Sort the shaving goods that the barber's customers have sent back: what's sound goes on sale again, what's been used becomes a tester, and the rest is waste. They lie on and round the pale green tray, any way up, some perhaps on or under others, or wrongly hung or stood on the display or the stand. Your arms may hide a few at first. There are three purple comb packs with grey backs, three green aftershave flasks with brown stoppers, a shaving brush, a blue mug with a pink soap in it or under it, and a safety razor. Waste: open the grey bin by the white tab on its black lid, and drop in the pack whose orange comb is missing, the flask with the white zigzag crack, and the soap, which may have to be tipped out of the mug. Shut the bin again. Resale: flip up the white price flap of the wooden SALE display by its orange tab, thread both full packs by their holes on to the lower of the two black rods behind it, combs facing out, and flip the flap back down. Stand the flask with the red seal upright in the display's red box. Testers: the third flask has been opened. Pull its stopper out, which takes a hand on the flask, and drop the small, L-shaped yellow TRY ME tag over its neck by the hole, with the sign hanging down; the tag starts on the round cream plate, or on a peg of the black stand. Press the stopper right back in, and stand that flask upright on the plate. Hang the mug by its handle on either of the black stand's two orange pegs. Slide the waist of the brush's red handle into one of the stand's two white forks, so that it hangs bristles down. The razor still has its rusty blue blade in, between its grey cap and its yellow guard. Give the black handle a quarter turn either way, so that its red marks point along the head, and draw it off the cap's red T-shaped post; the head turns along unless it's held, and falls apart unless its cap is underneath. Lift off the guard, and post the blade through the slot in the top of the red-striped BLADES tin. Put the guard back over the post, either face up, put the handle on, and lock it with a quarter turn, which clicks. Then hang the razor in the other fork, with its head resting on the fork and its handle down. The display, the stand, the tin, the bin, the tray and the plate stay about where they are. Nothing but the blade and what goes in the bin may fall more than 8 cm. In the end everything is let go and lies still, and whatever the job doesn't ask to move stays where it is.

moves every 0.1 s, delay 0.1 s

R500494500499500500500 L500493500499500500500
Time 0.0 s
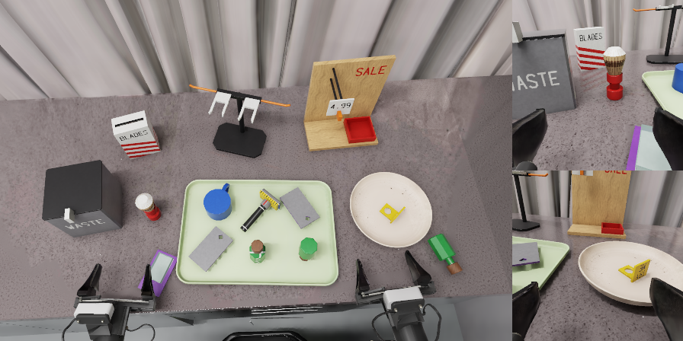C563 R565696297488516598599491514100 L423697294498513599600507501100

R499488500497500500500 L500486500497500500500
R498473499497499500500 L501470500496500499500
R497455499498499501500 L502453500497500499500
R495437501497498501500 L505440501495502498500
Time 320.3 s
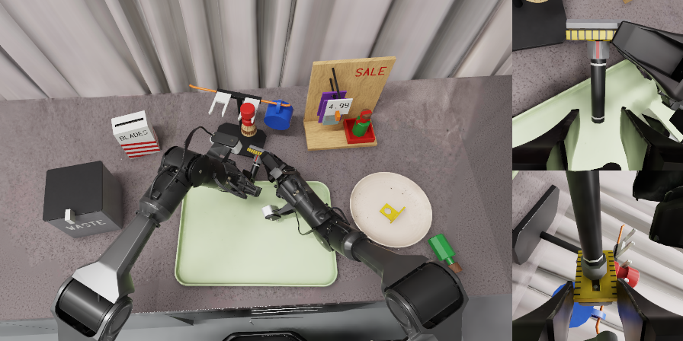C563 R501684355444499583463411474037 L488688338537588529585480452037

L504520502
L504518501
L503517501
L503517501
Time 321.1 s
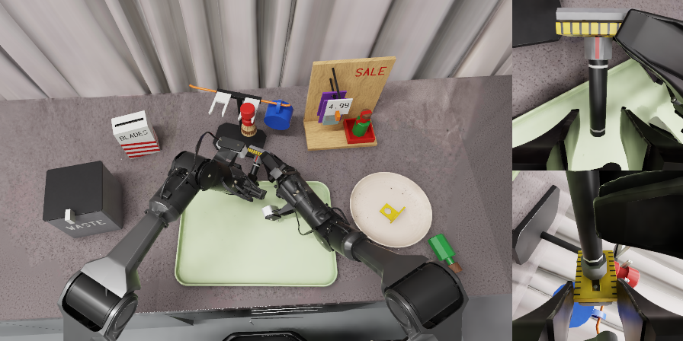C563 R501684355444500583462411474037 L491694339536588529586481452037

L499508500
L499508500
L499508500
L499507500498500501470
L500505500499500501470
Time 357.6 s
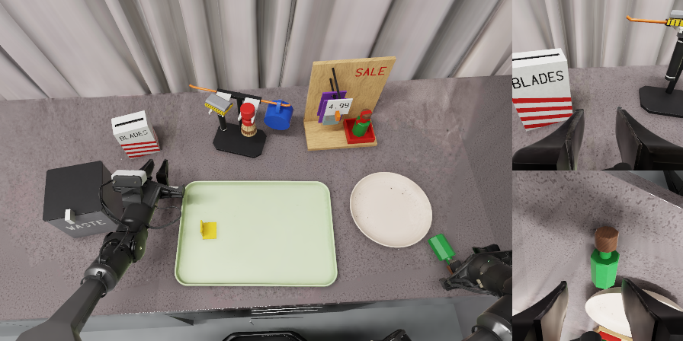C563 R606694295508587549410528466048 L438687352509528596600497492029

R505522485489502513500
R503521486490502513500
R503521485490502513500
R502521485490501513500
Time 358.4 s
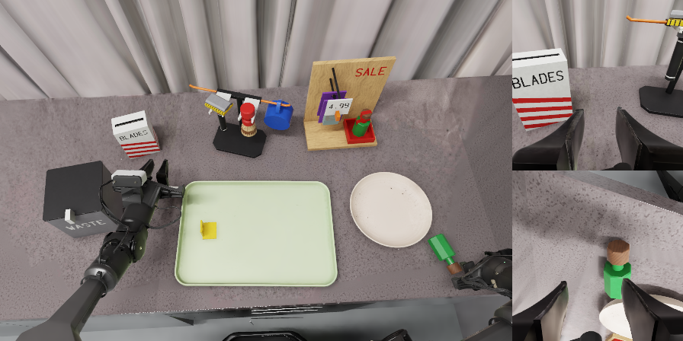C563 R611695293507588546407522472048 L438687352509528596600497492029

R493521489491498511500
R493521489491498510500
R494517491493498509500
R496511494495499506500
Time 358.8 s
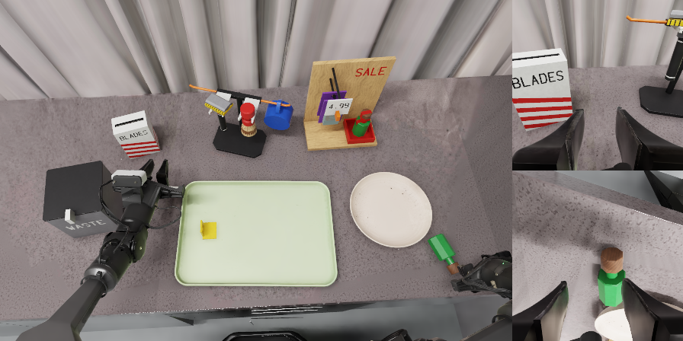C563 R611698292502591542406516470048 L438687352509528596600497492029

R497507496497499504500
R498503498
R498501499
hold
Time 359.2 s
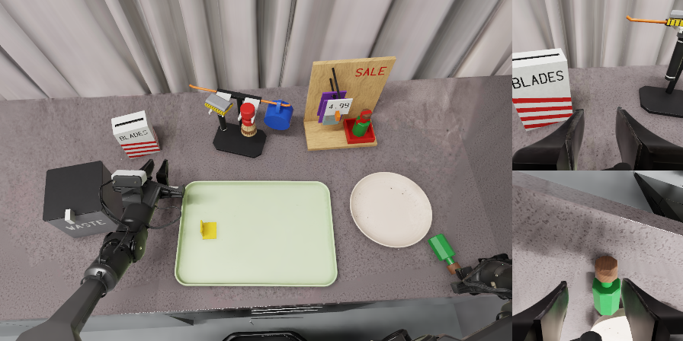C563 R610700291498592539406512469048 L438687352509528596600497492029

hold
R496509502499498504500
R494516504498496507500
R494516504498496506500
R494516506499496505500
R495514507500497504500
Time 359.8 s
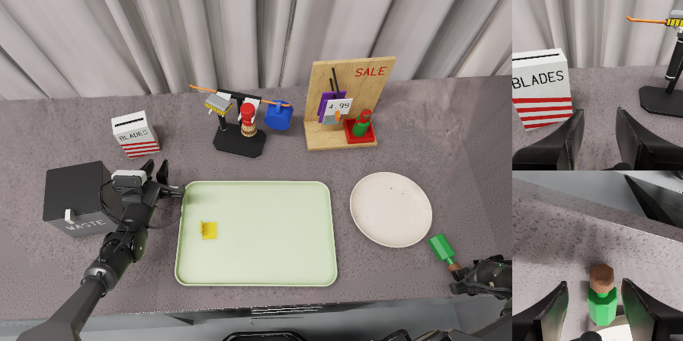C563 R609704290492593536406505467048 L438687352509528596600497492029

R496514508500498504500
R498512508501499503500
R498507506
R497506506501499502500
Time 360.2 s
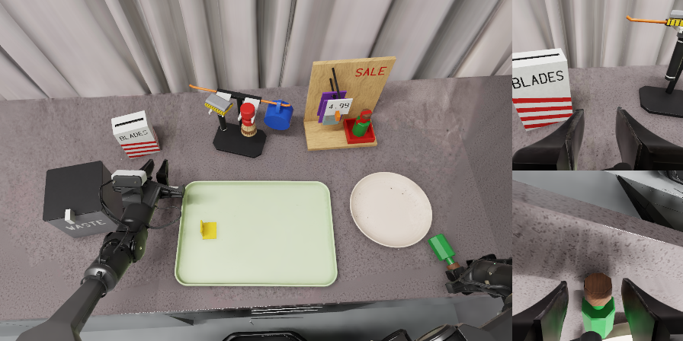C563 R608708292488593534406501465048 L438687352509528596600497492029

R495507505
R494508505
R494509505
R496506505
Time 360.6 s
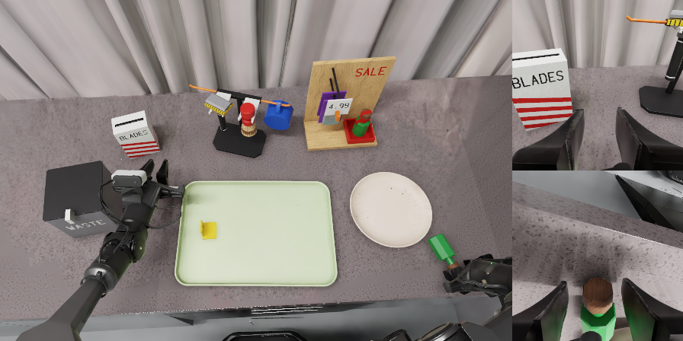C563 R608711292487593534406500465048 L438687352509528596600497492029

R497504505
R497501504
R497501504
R497501503
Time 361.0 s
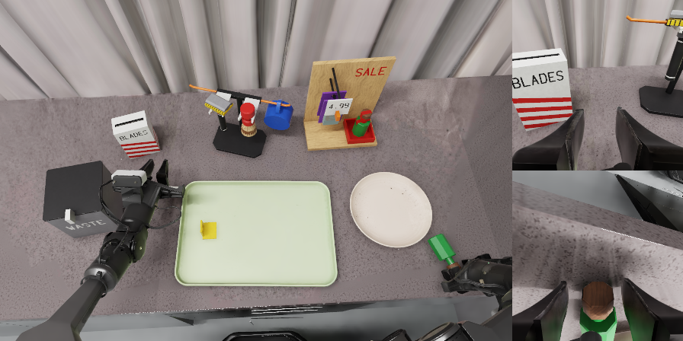C563 R608711292487593534406500465048 L438687352509528596600497492029

R497500503
R498500503
R498500502501499501467
R499500501500499501467
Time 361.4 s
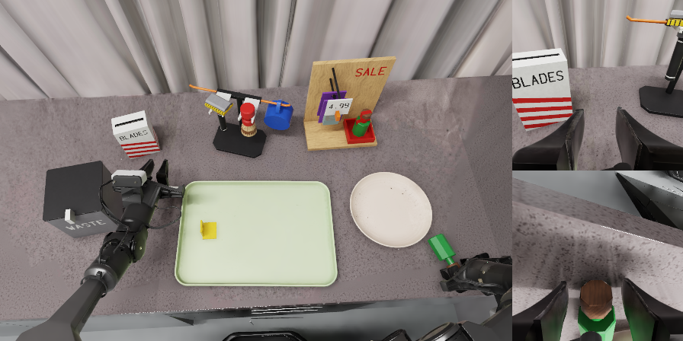C563 R607712293486593535407500464041 L438687352509528596600497492029

R499500500500500500480
R499500500500500500490
R500500500500500500490
R500500500500500500490
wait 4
R500488500503500500490 L513502492500507501500
R500477500506500500490 L526504484501514502500
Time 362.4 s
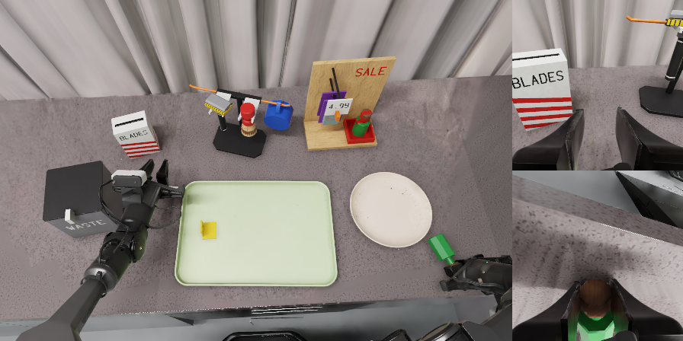C563 R607712293486593535407500464025 L438687352509528596600497492029

R500478500505500500490 L524503485501513502500
R498472502506499495490 L526501481502515502500
R495469504508498490490 L528501477502516502500
R495470504508498489490 L525502478501515501500
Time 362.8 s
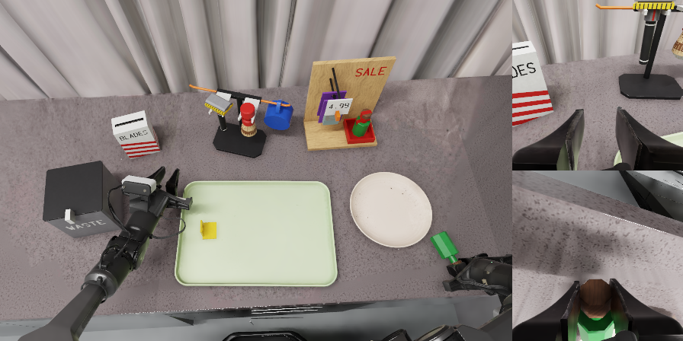C563 R606706293487591539407503463025 L446690347522529593597501477029

R486470507508494487490 L527504475500517501528
R477470508508490485490 L528505472500518501528
R480476507506491488490 L521503477500514501516
R477480508506490487490 L521504476499515501500
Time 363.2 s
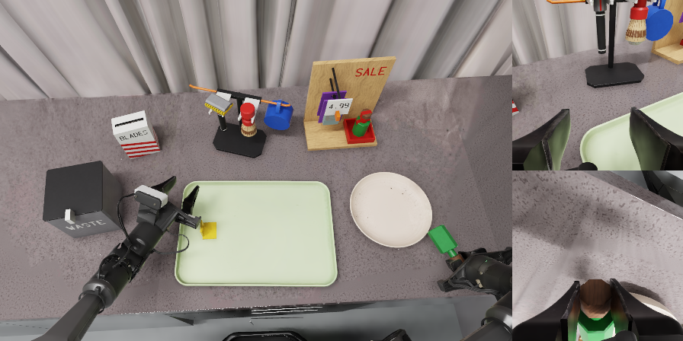C563 R601697295496588547411518458025 L455692339539530587590504458055

R475482510506489485490 L523506473498517502500
R483486508505492487490 L517505479498513501500
R485487510507492486490 L517506478497514501500
R484487512508490484490 L517506476496515502500
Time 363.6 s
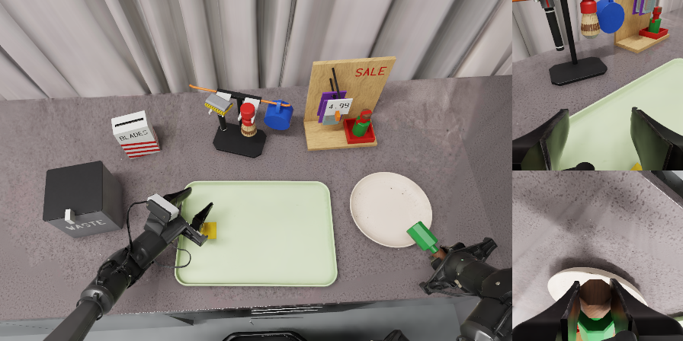C563 R591693296499586551421531447025 L465693331556532576579506439056

R479487515510487481490 L519506471495518502500
R479487516512486481490 L520507469495519503500
R486487515512488483490 L515506476495515502500
R493487515511491486490 L510504484496510502500
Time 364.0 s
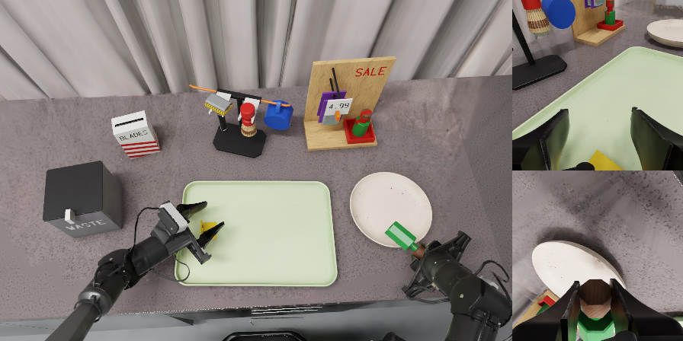C563 R580693299501582557439546436025 L474696319573537558560506420056

R497486514511492487490 L506501490496507501500
R498486515511493488490 L505501493496505501500
R498486515511492488490 L505501493496505501500
R497485516512492488490 L505502495497505501500
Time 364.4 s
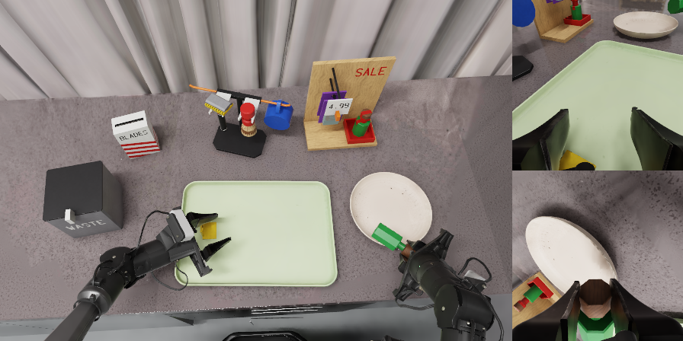C563 R576693299501579561448553433025 L477696313579540547549505413056

R497484516512492488490 L505502496497504501500
R496483516513492489490 L505503496496504501500
R496483517513491489490 L506505496495504501500
R496482517514491489490 L507506497495505501500
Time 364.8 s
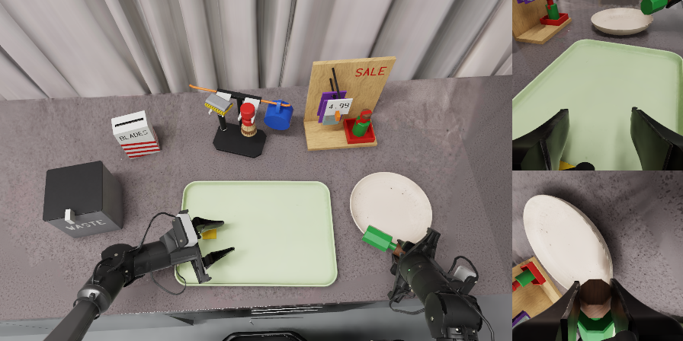C563 R572693300500576565460559430025 L480696308583543536538506407056

R495482518514490489490 L507506498495504501500
R494481518514490489490 L507506499495504501500
R494480518515489489490 L508508501495503500500
R493480518515489490490 L509509503494503500500
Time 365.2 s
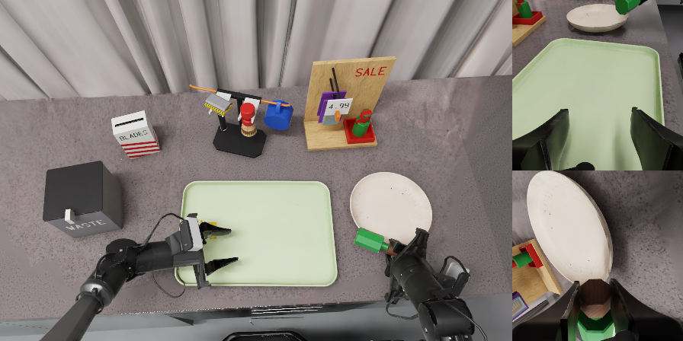C563 R568693301497572569473566430025 L483697303586545524525504403056

R493480518515489490490 L510510504494502500500
R492479518515489490490 L510509505495502500500
R491479518515488490490 L507507508496499500500
R490478518516488490490 L503506510497497500500
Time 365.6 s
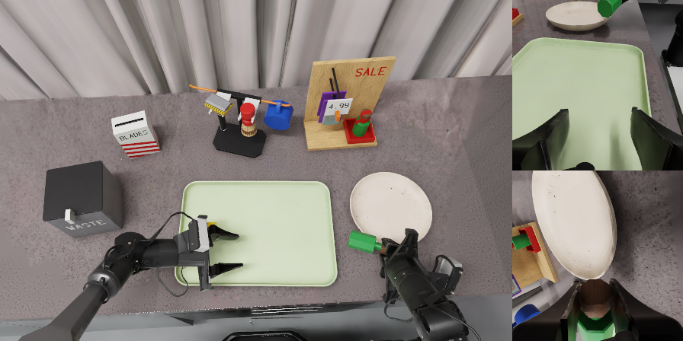C563 R565694302493569572485571431025 L487698301588546514515500401056

R489478518516487490490 L500506510498495500500
R489478517516487491490 L499506510498494501500
R492477516514490493490 L499506511498494501500
R492477516514491493490 L499506511498494501500
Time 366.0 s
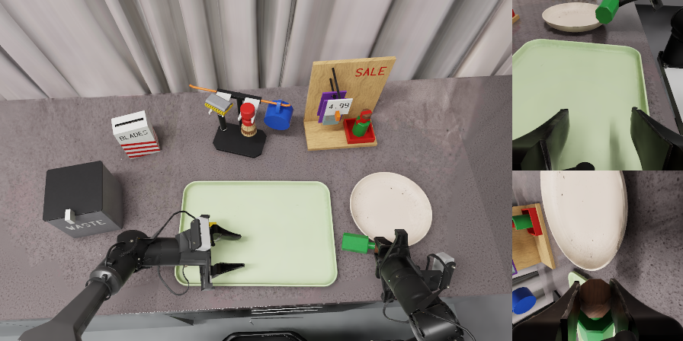C563 R562694303489565575499575434025 L488698301588545512514499401057

R490478515514490493490 L499506510498494501500
R489478515514489493490 L499503509499495500500
R489477515515489493490 L500501506499496500500
R489476516515488492490 L500499504
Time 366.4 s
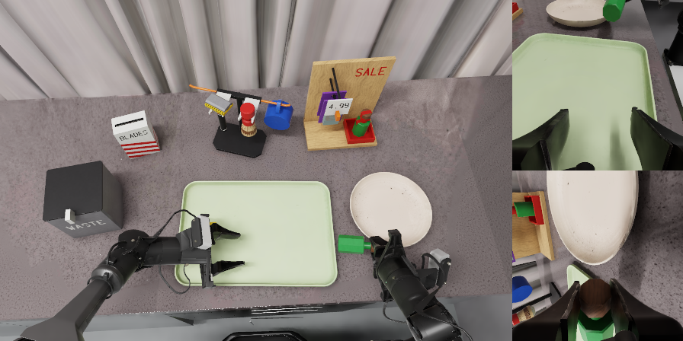C563 R560694303487564576506577437025 L487700302587547514517499401057

R490477515514491494490 L500499502
R493477514513493496490
R495478513512496498490
R496477513511496497490
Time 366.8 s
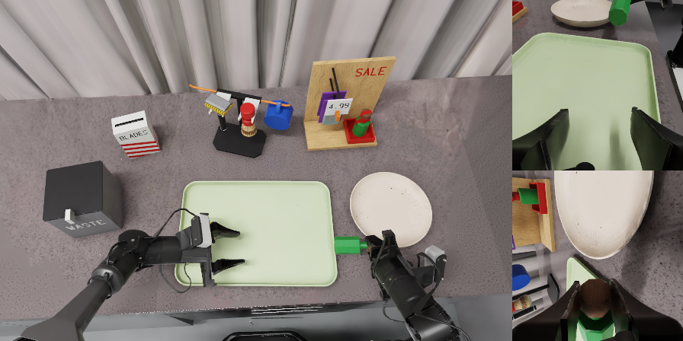C563 R558694304484562577513579440025 L487700303587547516519498402057

R497477513511497498490
R497477513511497498490
R497478512510497499490
R497483509508498499490
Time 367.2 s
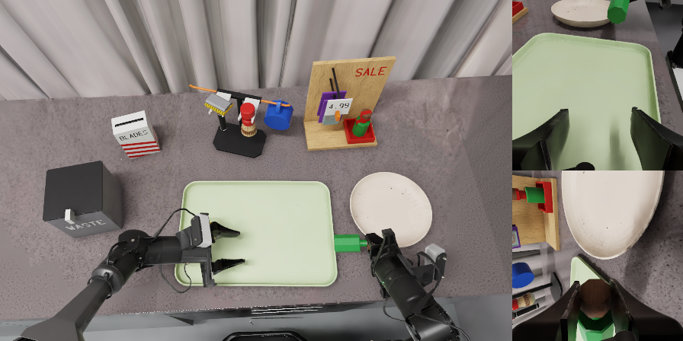C563 R558692305483559579514581443025 L487700303587547516519498402057

R498489506505499499490
R498495503
R499499501
hold
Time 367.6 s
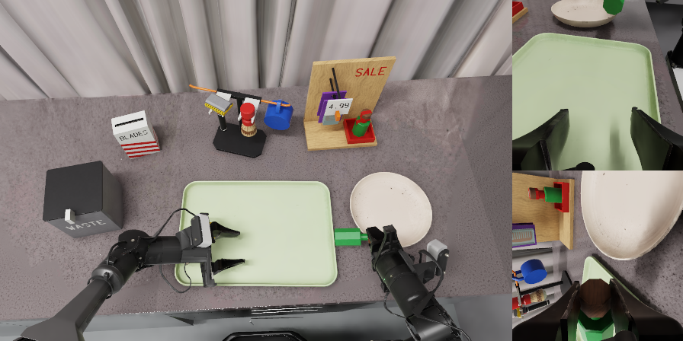C563 R558688307483554582515584448025 L487700303587547516519498402057

hold
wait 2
R492501501502493496490
R486501502505487491490
R480500503508483488490
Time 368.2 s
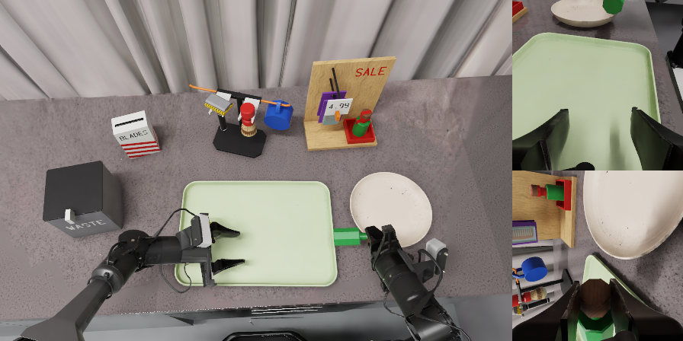C563 R556688307481553583519585450025 L487700303587547516519498402057

R478502503509481487490
R477501503510481486490
R477500503511481485490
R477500502510481486490
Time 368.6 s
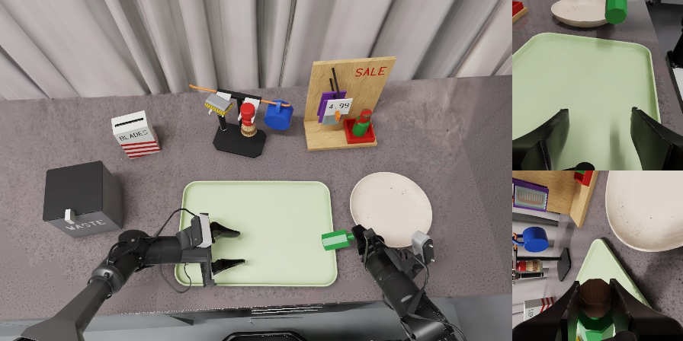C563 R550688309471548583540585465025 L487700303587547516519498402057

R476500502511481486490
R476500502511481486490
R475500502511482487490
R474499502511482487490
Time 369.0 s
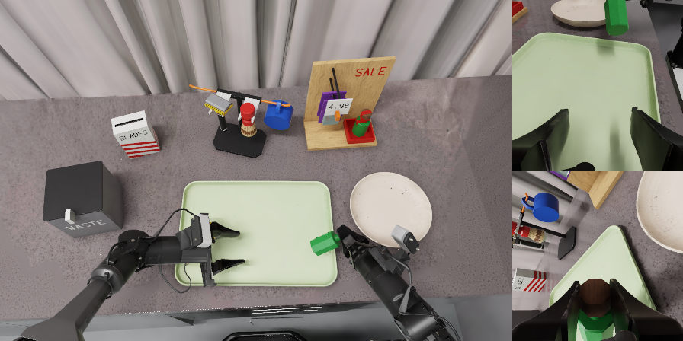C563 R542688309462544581559579486025 L487700303587547516519498402057

R473499501511483487490
R473498501511483487490
R472498500512483487490
R472497499512483486490
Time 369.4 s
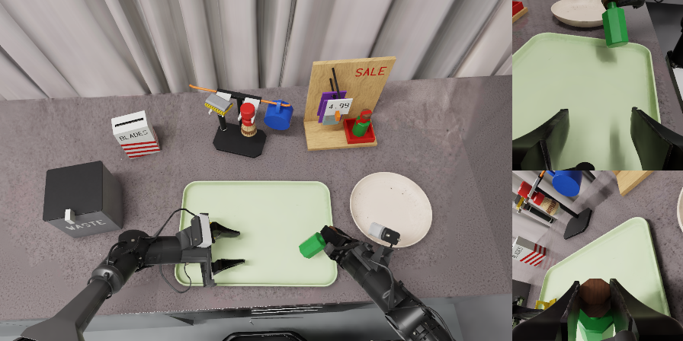C563 R534688310452542577572569507025 L487700303587547516519498402057

R471495499513483486490
R470493499513483486490
R469490499514484487490
R468489498514484488490
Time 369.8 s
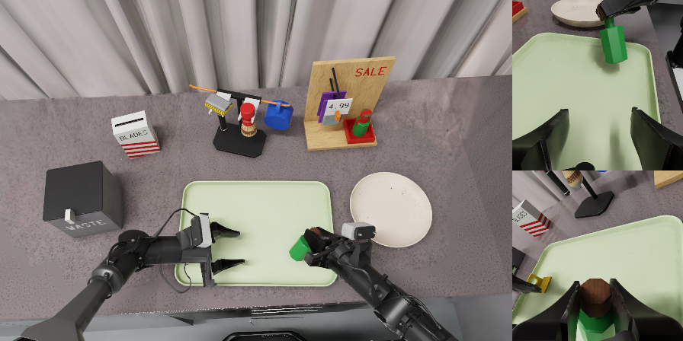C563 R525690310445543571580553530025 L487700303587547516519498402057

R468489498514485488490
R468488498514486489490
R468487497514486490490
R468487497515487490490
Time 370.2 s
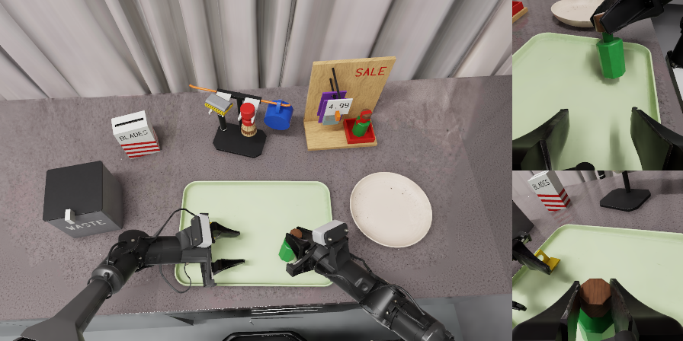C563 R514690309438544565578533553025 L487700303587547516519498402057

R468487496515487490490
R468488496515487491490
R468487496514487491490
R471486497513489494490
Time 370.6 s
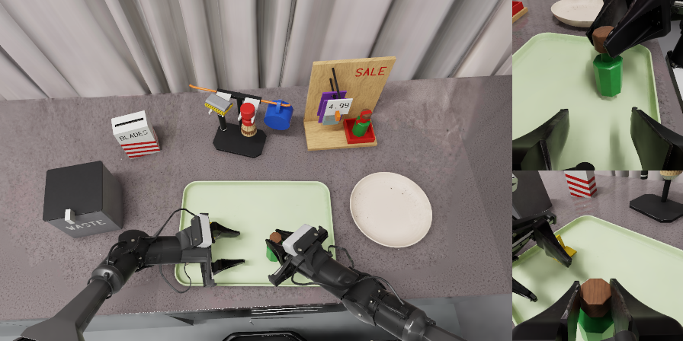C563 R503691307433546559570511571025 L487700303587547516519498402057

R475484497512491496490
R485484498508495500490
R491487499505498503490
R495490500503500505490
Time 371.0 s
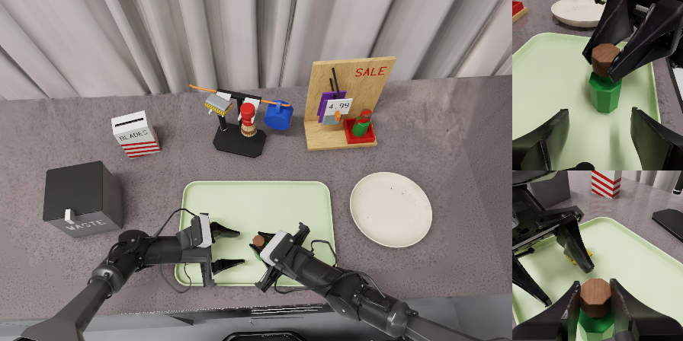C563 R495691306430547555561497580025 L487700303587547516519498402057

R498493500503500505490
R500495500502501505490
R502496500502501505490
R503496500501502505490
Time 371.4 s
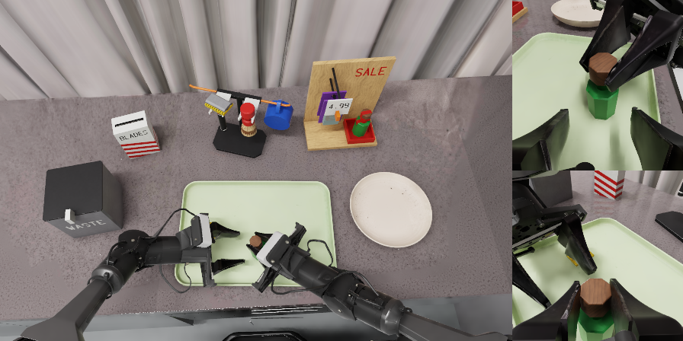C563 R493693307430546555560495580025 L487700303587547516519498402057

R503497499500502505490
R504499498500502504490
R505502497499501503490
R505502497498501502490
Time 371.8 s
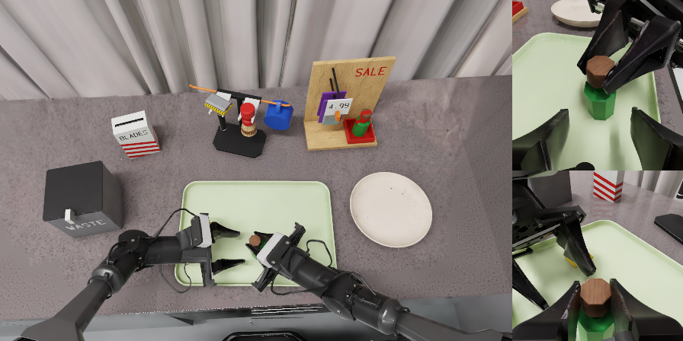C563 R493693307429543556560495580025 L487700303587547516519498402057

R505502497498501502490
R505502497498501502490
R505502497497502502490
R506502497497502501490
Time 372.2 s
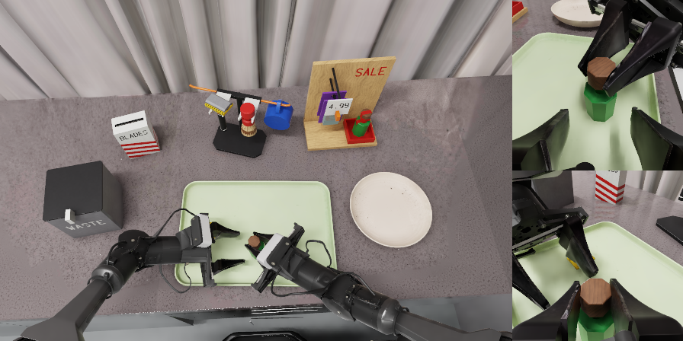C563 R492693307428542555559495580025 L487700303587547516519498402057

R506502497497502501490
R506502497498502501490
R505502497
R503502498
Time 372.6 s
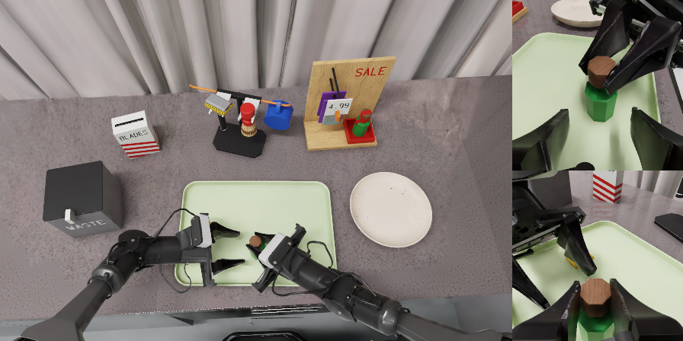C563 R494693307429542556561498579025 L487700303587547516519498402057

R502501499
hold
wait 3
R500499499501500501490 L509505501501502501500
R501497499502500503490 L517509502501503502500
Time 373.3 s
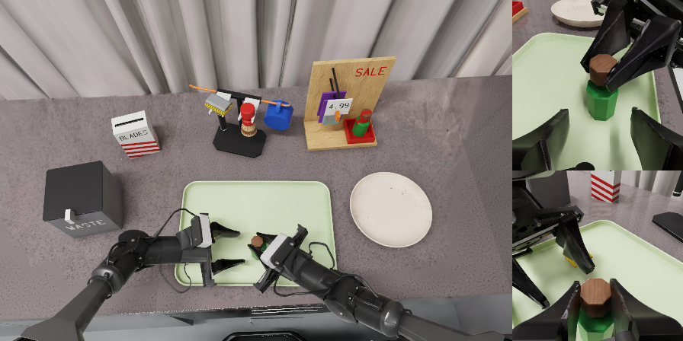C563 R494693306429542557562498579025 L487700303587547515518498402057

R501497499502500504490 L517509503501503502500
R501499499502500503490 L517508506501503501500
R500500499502500503490 L516507505502503501500
R500501499 L516506505502503501500
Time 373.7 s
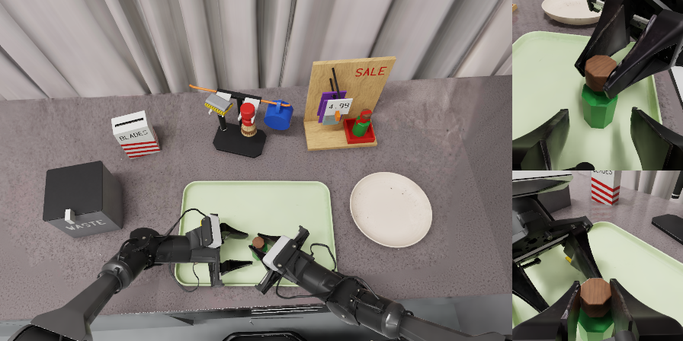C563 R495693306428539557562498579025 L492703303587548512515497401057

R500501500 L514505504
R500501500 L509504504
L508504503
L508504502501501501500
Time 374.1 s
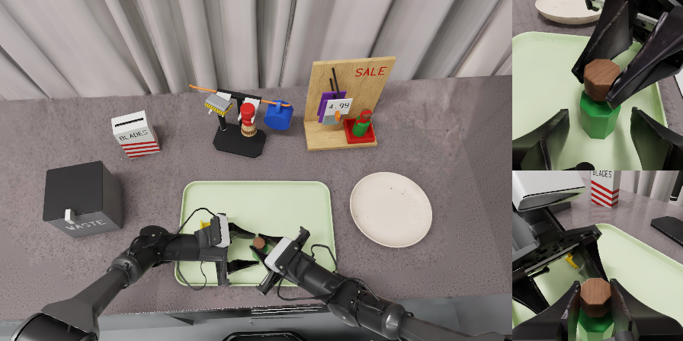C563 R495693306428538558562497579025 L496704303587549510513498401057

L510504502
L510504502
L508503502
L506502502
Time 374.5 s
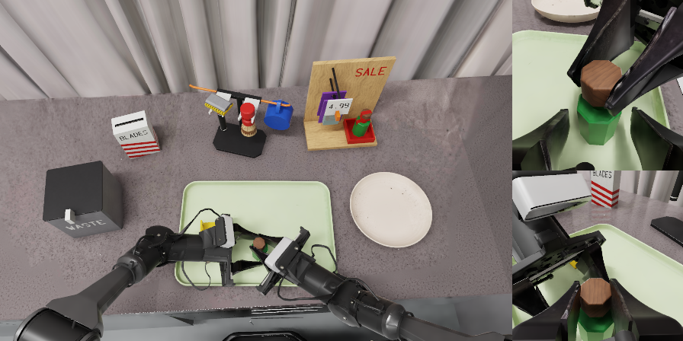C563 R495693306427537558562498579025 L498706303586549510513497401057

L504501502
L503500502
L502500502
L502500502
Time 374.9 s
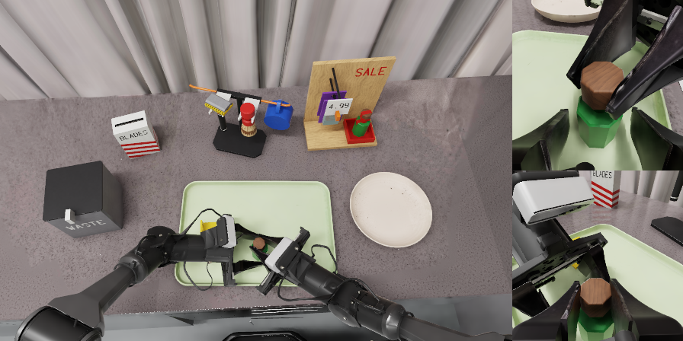C563 R495693306427537558562498579025 L498706303586549510513497401057

L502500502
L502500501501501500468
L501500501500501500468
L500499500500501500480
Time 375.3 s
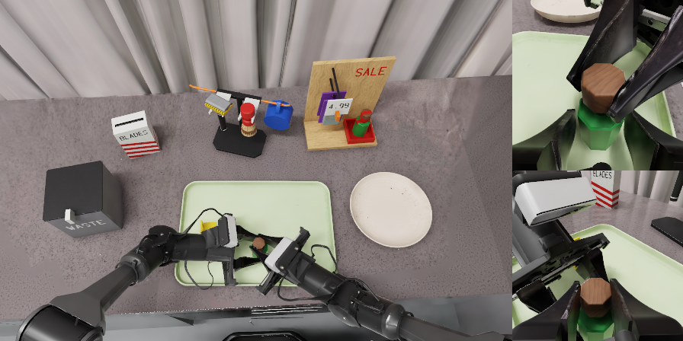C563 R495693306427537558562498579025 L499706304586549510512498401036

L500499500500501500489
L500499500500501500489
L500499500500501500489
hold
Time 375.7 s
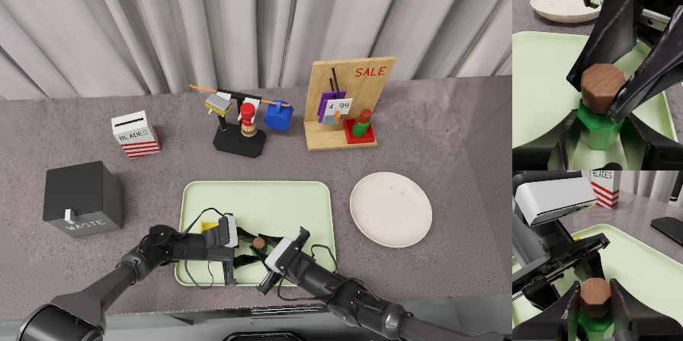C563 R495693306427537558562498579025 L499706304586550509512499401036

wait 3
R500498500
R501495499
R501493499
R501491499499500499490
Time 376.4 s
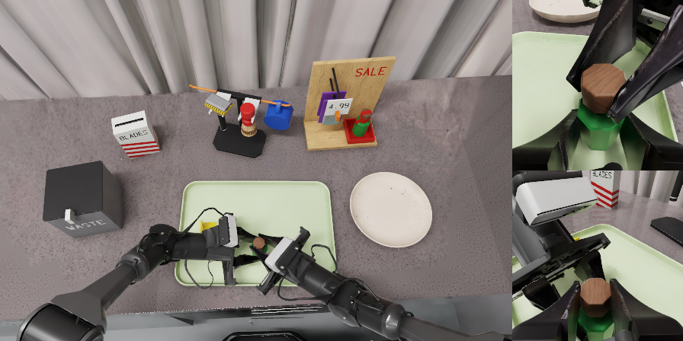C563 R495693306427537558562498579025 L499706304586550509511499401036

R501487500
R501483500
R501477500
R501472500 L499501502
